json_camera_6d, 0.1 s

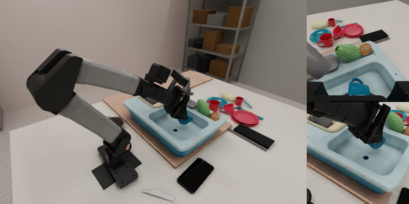R 119 54 681, 84 32 44, 25 49 -83, 39. Camera 508, 0 -86 -51
{"arm": {"position": [0.119, 0.054, 0.681], "rotation": [0.488, -0.808, -0.331, 0.252, 0.493, -0.833], "gripper": 0.039}}

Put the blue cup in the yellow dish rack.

{"arm": {"position": [0.120, 0.047, 0.678], "rotation": [0.486, -0.807, -0.336, 0.247, 0.495, -0.833], "gripper": 0.026}}
